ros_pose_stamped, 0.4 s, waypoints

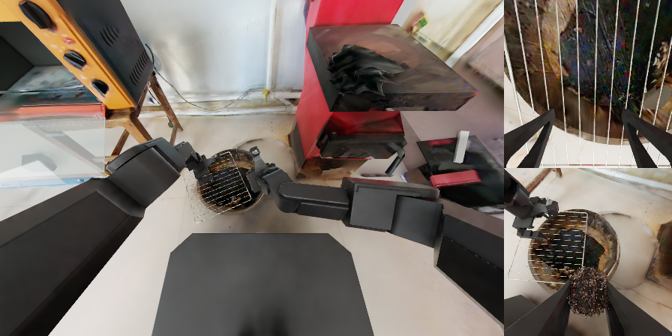R 504 15 315, 57 31 -76, 47 -88 -1, 39. L 594 250 143, 9 -19 -98, -91 -41 0, 90. Base. Camera 219 26 847, 50 0 -86, 0 -100 0
right_pose: {position: {x: 0.5043, y: 0.0153, z: 0.3150}, orientation: {x: -0.910, y: -0.228, z: -0.335, w: 0.087}}
right_gripper: {position: 0.0390}
left_pose: {position: {x: 0.5941, y: 0.2500, z: 0.1434}, orientation: {x: 0.834, y: -0.541, z: 0.090, w: 0.057}}
left_gripper: {position: 0.0897}
base: {forward: 0.0000, left: 0.0000, turn_left: 0.000}

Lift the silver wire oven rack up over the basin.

right_pose: {position: {x: 0.5039, y: 0.0186, z: 0.3151}, orientation: {x: -0.910, y: -0.227, z: -0.335, w: 0.091}}
right_gripper: {position: 0.0341}
left_pose: {position: {x: 0.5941, y: 0.2505, z: 0.1313}, orientation: {x: 0.834, y: -0.541, z: 0.089, w: 0.056}}
